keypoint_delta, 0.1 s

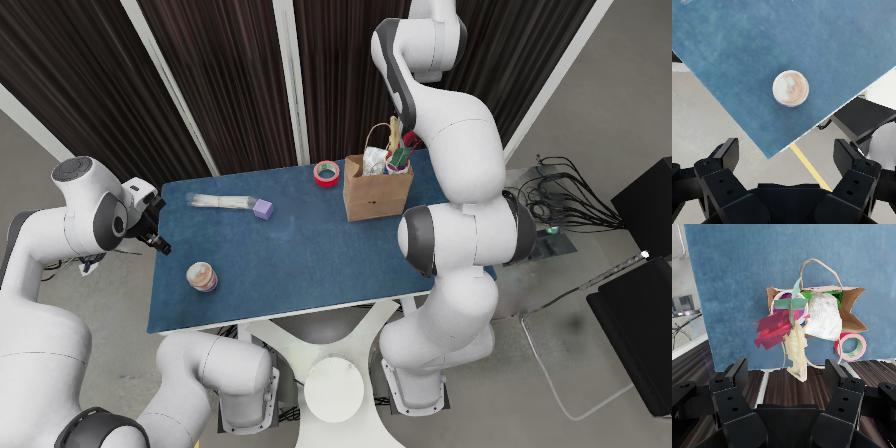R 190 729 748, 0 100 2, -100 0 -6, 67. L -488 852 398, -1 100 0, 86 0 -51, 82. Camera 1202, -1 88 47, 100 2 0

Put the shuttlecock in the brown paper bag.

R508492460519499499483499497 L500500500504501498496500502
